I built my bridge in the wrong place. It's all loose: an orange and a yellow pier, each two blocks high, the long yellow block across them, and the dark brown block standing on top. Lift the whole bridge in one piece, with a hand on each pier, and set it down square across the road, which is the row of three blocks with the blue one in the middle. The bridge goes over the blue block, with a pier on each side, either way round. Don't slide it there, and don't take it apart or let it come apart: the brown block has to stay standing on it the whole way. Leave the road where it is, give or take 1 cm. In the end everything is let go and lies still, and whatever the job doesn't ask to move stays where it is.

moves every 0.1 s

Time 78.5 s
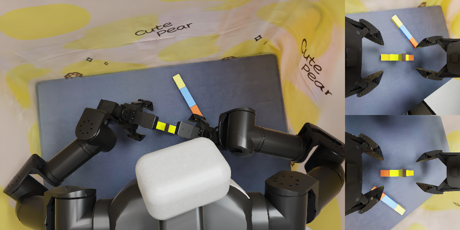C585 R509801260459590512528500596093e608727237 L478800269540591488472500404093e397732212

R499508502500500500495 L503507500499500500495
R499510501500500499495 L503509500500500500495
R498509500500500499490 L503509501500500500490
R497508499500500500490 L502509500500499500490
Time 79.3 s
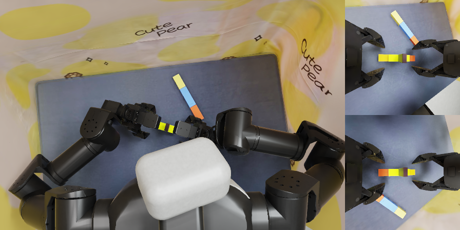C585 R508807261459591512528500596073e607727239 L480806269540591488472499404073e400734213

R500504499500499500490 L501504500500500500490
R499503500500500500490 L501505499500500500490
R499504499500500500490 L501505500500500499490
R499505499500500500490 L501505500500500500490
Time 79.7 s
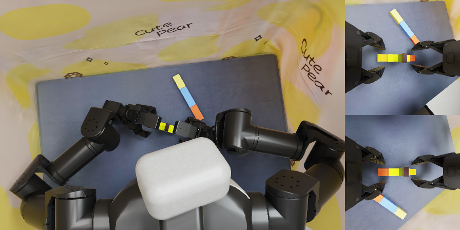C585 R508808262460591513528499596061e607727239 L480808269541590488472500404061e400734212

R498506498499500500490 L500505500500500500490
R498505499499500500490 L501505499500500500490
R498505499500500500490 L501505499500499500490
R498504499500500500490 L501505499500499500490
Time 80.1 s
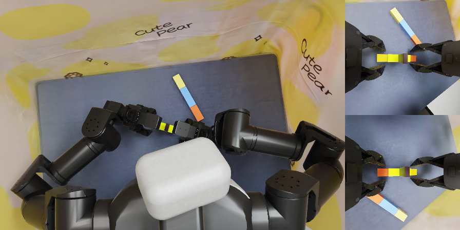C585 R508810262460591512528500596049e607728239 L481810269541591488472500404049e401734212

R498504499500500500492 L500505499500500500492
R498505499500500500495 L500506500500500500495
R499504498 L501504500
R499502498499499501490 L501502499500500500490
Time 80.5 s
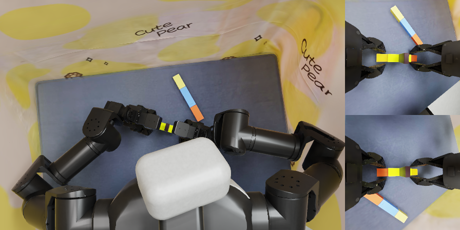C585 R507812261460591512528500596043e606728239 L481812269541591488472500404042e401735212

R499500499499499501495 L501501500500500500495
R501501500500500500490 L500500500500500500490
R500500500500500500490 L500500500500500500490
R500500499500500500490 L500500500500500500490
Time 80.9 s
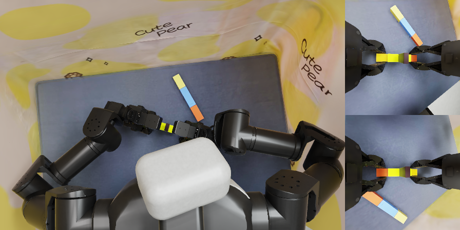C585 R507812262459591512528500596033e607728239 L481812269541591488472499404033e401735212

R500500499500500500490 L500500500500500500490
R500500499500500500490 L500500500500500500490
R500500500500500500490 L500500500500500500490
R500500500500500500495 L500500500500500500495
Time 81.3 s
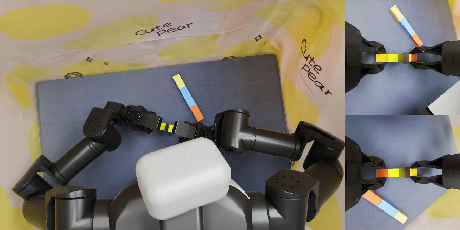C585 R507812261459591512528500596028e607728239 L481812269541591488472499404027e401735212

R500500500500500500495 L500500500500500500495
R500500499500500500495 L500500500500500500495
R500500499500500500505 L500500500500500500505
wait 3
R500498500 L500498500
R500497500 L500496500
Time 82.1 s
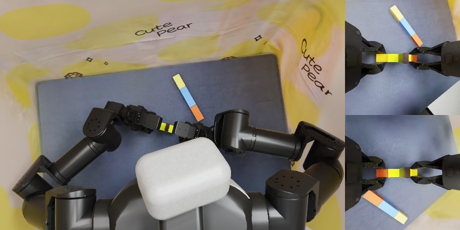C585 R507812261459591512528500596028e607728239 L481811269541590488472499404027e401735212

R500492502 L500492501
R500488503 L500488502
R501486507501498500500 L501487505501497500500
R503487510501496500500 L502487506501495500500
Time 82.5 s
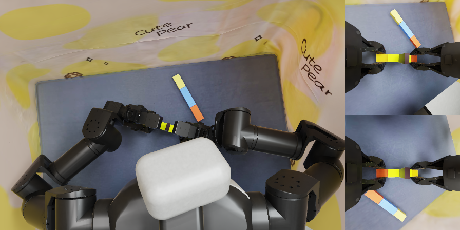C585 R508809261459591511527501596028e607727239 L481808269541591488473499404028e401735212

R504488512501496500500 L503489504500495500500
R506491513501495500500 L505492505500495499500
R506494514501493500500 L506495506500494499500
R507495516501493500500 L506496507500493500500
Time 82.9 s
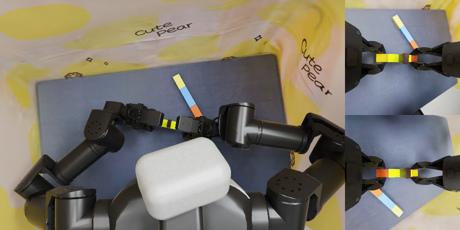C585 R510805266458591507518501598028e609722244 L483805272542591492482500402028e403736212

R504497512501496500500 L504497504500495500500
R505499513501496500500 L505498503500496500500
R505499512500494500500 L506499505500494500500
R509499517501494499500 L508498505500493499500
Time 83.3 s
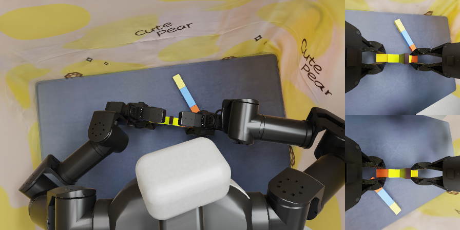C585 R512804270458591504510501599028e611717248 L484804274542591495490500401028e405738212

R505498512501496500500 L506498503500496499500
R505499512501496500500 L505499503500496500500
R505500513500494500500 L505500506500494500500
R508500517501494500500 L508499506500493500500
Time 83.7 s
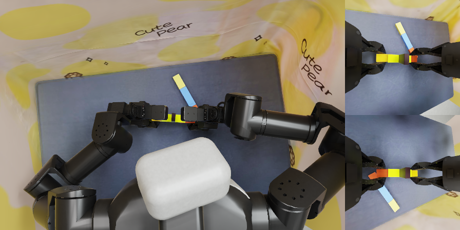C585 R514804274457591501503500600028e612713251 L486804276542591499497500400028e408739212

R505499513501496500500 L505499504500495500500
R506500511500496499500 L506499503500496499500
R505499513500494500500 L506500505500494499500
R506499517501493500500 L507500506500493500500
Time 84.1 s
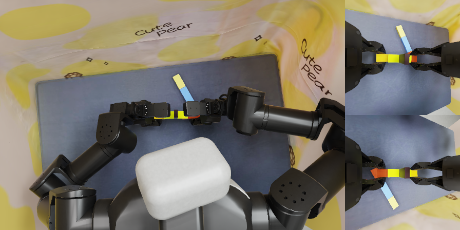C585 R516804278458591497495501600028e613710253 L488804278542591502505500400028e411741212

R505500513501496500500 L505500504500495500500
R505500512501496500500 L506500504500495500500
R506500513500494500500 L506500506500494500500
R508500517501494499500 L509500506499493500500
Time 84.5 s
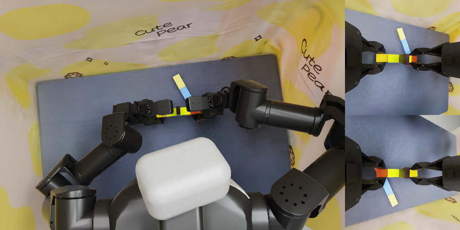C585 R518804282458591494487501599028e613708255 L490804280542591505513500401028e415743212

R505500513501496499500 L505500504500495500500
R504499511500495500500 L506500503500496499500
R504499513500494501500 L506500505500494500500
R507500518501494500500 L508500507500493500500
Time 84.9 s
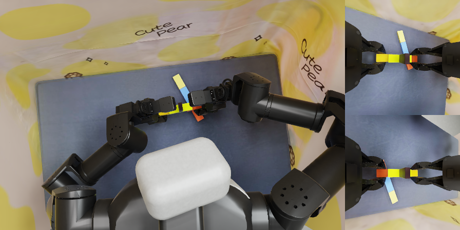C585 R520804287458590491479501598028e613706257 L493804282541591509520500402028e419745213

R505500512501496500500 L507500504500496500500
R504499512501495500500 L506500504500495500500
R504499512500493500500 L506500506500493500500
R506499517501494499500 L508500506500493499500
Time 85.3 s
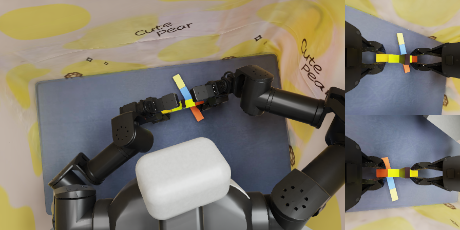C585 R522804290459590488472501596028e612705258 L495804284541591512527500404028e423746213

R504499513501496500500 L506500504499496500500
R503499511501496500500 L505500503499496500500
R503500511500495500500 L506500505500495500500e514504498
R503499513500495500500 L507500505500494500500
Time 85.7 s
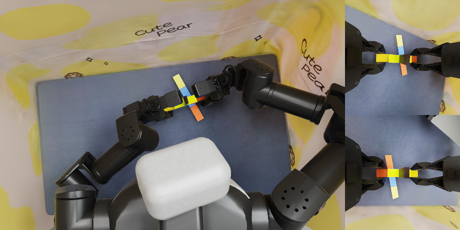C585 R523804294460590485465501594028e611704260 L497803286540591515534500406028e428747214

R504499513501495500500 L506501502499494499500
R503499510501496500500 L504501502500496500500
R502500508500497500500 L503501503500497500500
R502500508500497500500 L504501503500497500500
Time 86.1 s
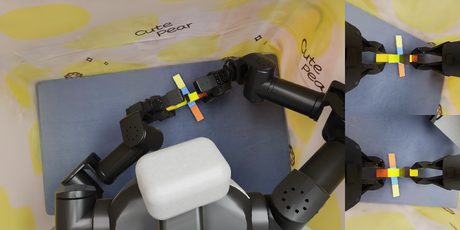C585 R525804297461590483460500592028e609704262 L499804287539591517539500408028e432748214

R502500509501497500500 L504501504500496500500
R502500508501497500500 L503501503500496500500
R501500507500497500500 L503501502
R501500507500497500500 L503501502500497500500e511502496
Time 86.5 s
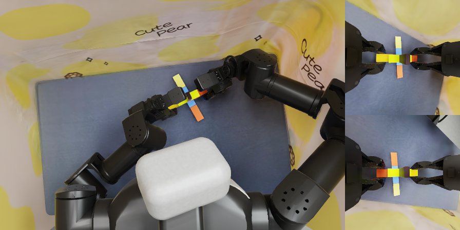C585 R525805300462590481457500590028e608704263 L500804288538591519543500410028e435749214

R501500507 L503501502499497500500e513502496
R502499505e498503499 L503501500
R501500504500498500500 L501502502500498500500
R500502504 L501503502
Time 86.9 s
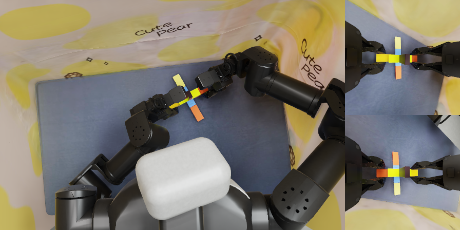C585 R526805301462591480454500589028e607705263 L501804289538591519546500411028e438749213

R501503505501498500500 L502504501500498500500
R501503505 L502504502500497500500
R501503504500498500500 L502504501
R500502503 L501503500
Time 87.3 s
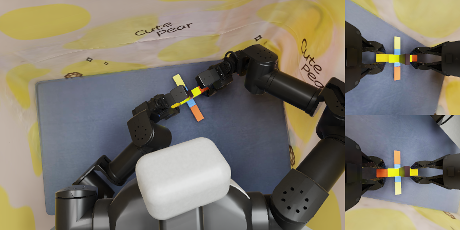C585 R527806303463591480453500588028e606705264 L502806290537591520548500412028e440750212

R500502503 L500503500
R500503502500499500500 L500504501499499500500
R500502501 L500503500
hold
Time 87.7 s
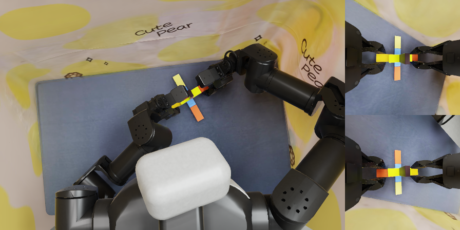C585 R527807303463591480452500588028e605706264 L502807289537591520548500412028e441750212

hold
hold
R499502501 L499502502
R499504501 L498504502500500500500
R499503500 L499503501
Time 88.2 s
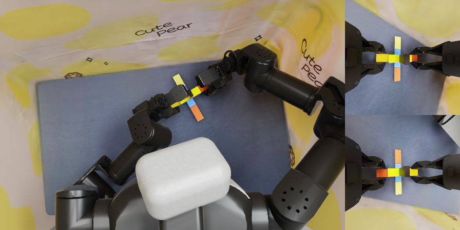C585 R526808303463591479452500588028e605706264 L502807290537591520548500412028e441750212

R499503500 L499504499
R500504500 L499505499
R500505500 L500506499
R500505500 L500506500
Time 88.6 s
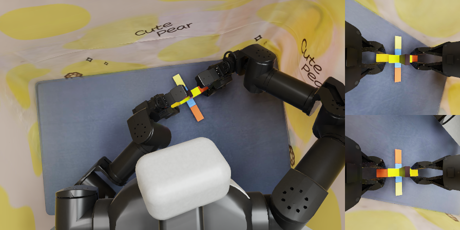C585 R526809303463591479452500588028e604707264 L502809290537591520548500412028e441750211

R499505501500501500500 L500505499
R499505500 L500505499
R500505500 L500506499e495500501
R500505500 L500505499e494499501
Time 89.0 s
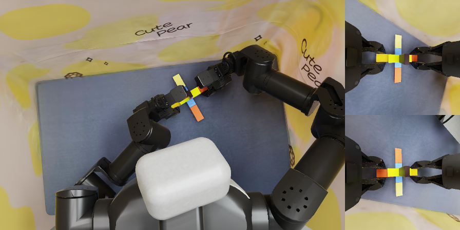C585 R526811303463591480452500588028e604708264 L502811290537591520548499412028e441750211

R500504501 L498503500
R499503500 L500503499
R500501501 L500502499
hold
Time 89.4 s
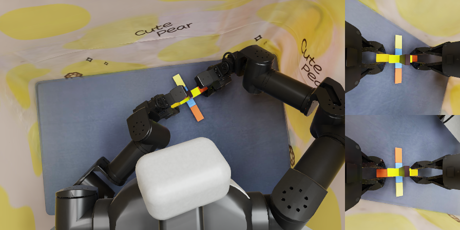C585 R526812303463591479452500588028e603708265 L502812290537591520548500412028e440750211

hold
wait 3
R500501500500500500525 L500501499500501500525
R500500500500500500525 L500501499500501500525
R500500500500500500521 L500501500500500500521
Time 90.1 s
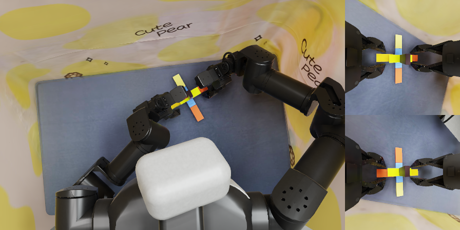C585 R526812303463591480452500588044e603708265 L502812290537591520548500412044e440750211

R499500500500500500509 L500500500500500500508
hold
hold
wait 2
R502495501 L499495500
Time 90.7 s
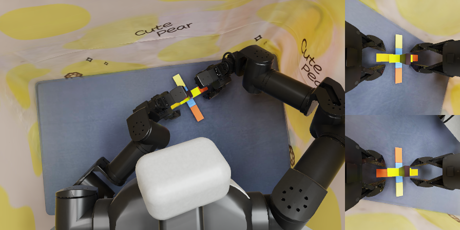C585 R526812303463591479452500588052e603708265 L502812290537591520548499412051e440750211

R503490501 L497490499
R504486503 L496487499
R504484504 L497486498
R504484504 L497485498
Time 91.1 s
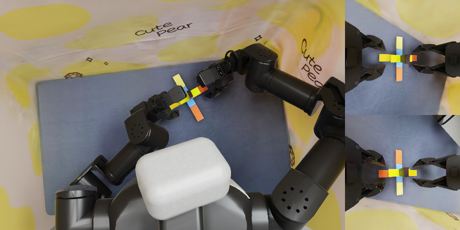C585 R528807304463591479452501588052e606706264 L500807289537591520548499412051e437749212

R504484504 L497485498
R504484504 L496486499
R504484504 L496486499
R504484504 L496485499
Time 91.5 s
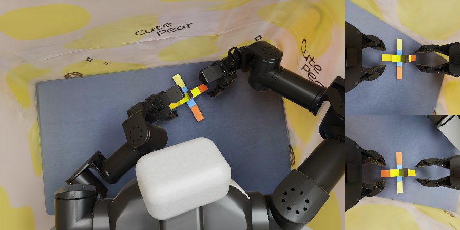C585 R529803304463591479452501588052e608703264 L499802288537591520548499412051e435749214

R504484504 L497485498e499500500
R505484504 L497485498e502501497
R504484504 L498487497
R504485504 L497488499
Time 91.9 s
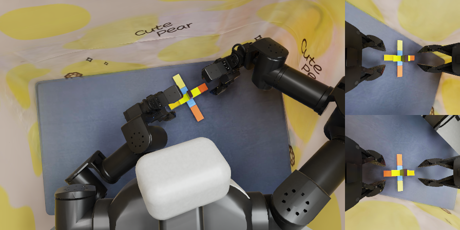C585 R531796306463591479452501588052e610701263 L497796287537591520548499412051e434749215

R503486504 L497488499
R502491503 L499492499e501501498
R501496502 L500497500e504501494
hold
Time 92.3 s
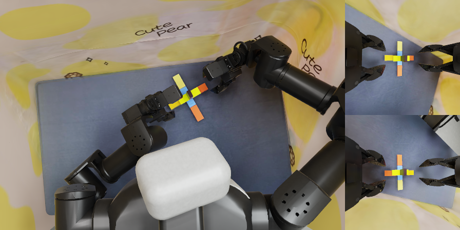C585 R532794306463591480452500588052e611699263 L496793287537591520548500412051e434748216

hold
hold
hold
hold
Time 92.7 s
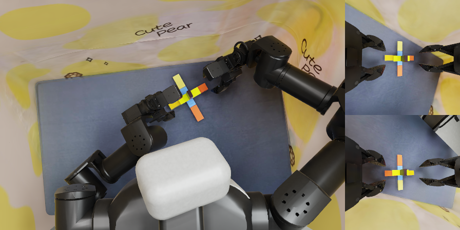C585 R532794306463591480453501588052e611699263 L496793287537591520548500412051e434748216

hold
hold
hold
hold
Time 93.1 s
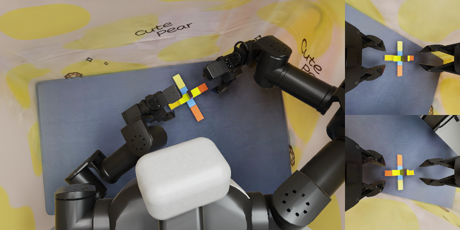C585 R532794306463591480453500588052e611699263 L496793287537591520548500412051e434748215

hold
hold
hold
hold
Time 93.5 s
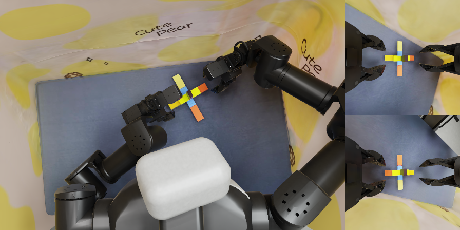C585 R532794306463591480452500588052e611699263 L496793287537591520548500412051e434748215

done
